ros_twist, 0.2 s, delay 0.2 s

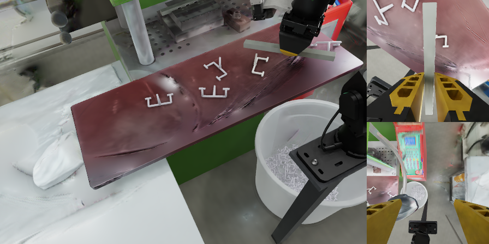R 272 -241 389, 49 2 -87, 1 -100 -1, 94. L 214 189 148, 9 12 -99, 64 -77 -4, 15. Camera -112 535 520, 57 -16 -81, -41 -90 -11

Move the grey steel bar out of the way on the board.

right_twist: {linear: {x: 0.000, y: 0.000, z: 0.000}, angular: {x: 0.00, y: 0.00, z: 0.00}}
right_gripper: {position: 0.094}
left_twist: {linear: {x: -0.069, y: 0.078, z: -0.009}, angular: {x: 0.02, y: -0.05, z: 1.25}}
left_gripper: {position: 0.000}
